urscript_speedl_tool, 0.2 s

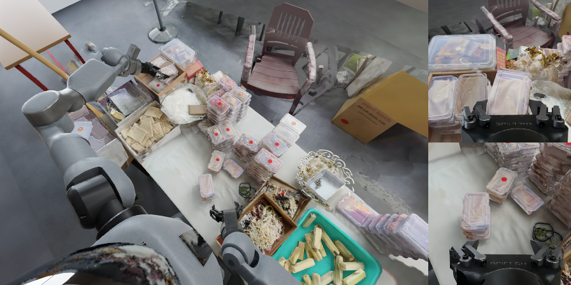R 45 896 117, -7 82 57, 99 -1 13, 88. L -270 820 791, 50 72 48, 70 -1 -72, 71. Camera 1067, 0 91 42, 100 0 0

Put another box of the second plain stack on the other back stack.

speedl(in_tool([0.030, -0.064, 0.058, 0.05, -0.11, 0.00]), a=5) # right
rq_move(36) # right
speedl(in_tool([0.009, -0.143, 0.018, 0.26, -0.03, -0.24]), a=5) # left
rq_move(124) # left
